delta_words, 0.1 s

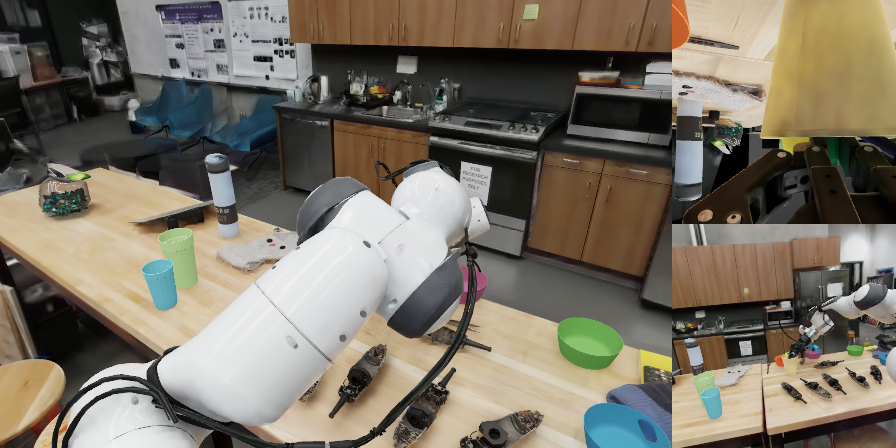R 5 555 941, -85 47 25, -28 0 -96, 15. Camera 676, -2 43 90, 100 4 0

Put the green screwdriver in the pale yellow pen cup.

R right 1 up 3 near 2 tipaway 0 close 15
